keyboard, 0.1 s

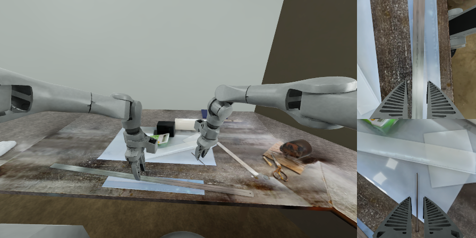R 120 549 615, -13 97 22, 85 0 52, 30. L -182 549 497, 0 100 0, -16 0 -99, 48. Base. Camera 584, 0 46 89, 100 0 0

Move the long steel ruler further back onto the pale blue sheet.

R> d1 f1 L> a1
